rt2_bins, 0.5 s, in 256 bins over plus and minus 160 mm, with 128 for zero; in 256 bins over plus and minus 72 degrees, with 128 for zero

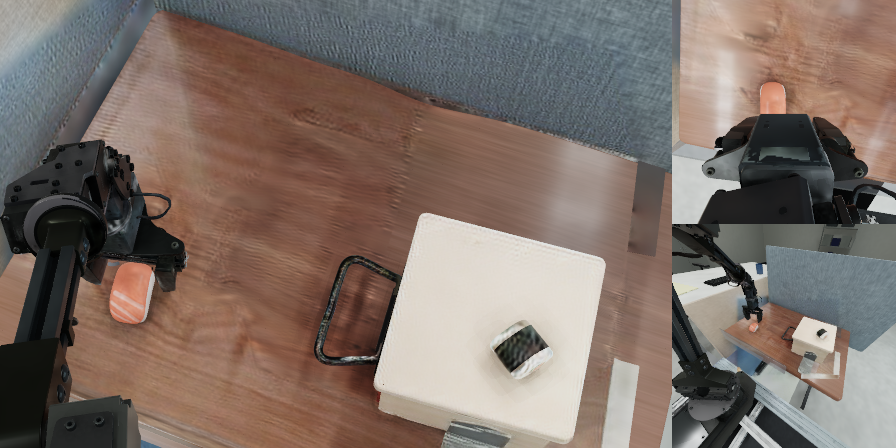R 276 175 84, -3 -2 -100, 29 -96 1, 55. Camera 91 -93 767, 39 17 -91, 40 -91 0

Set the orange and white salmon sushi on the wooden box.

0 129 131 127 129 128 131 1
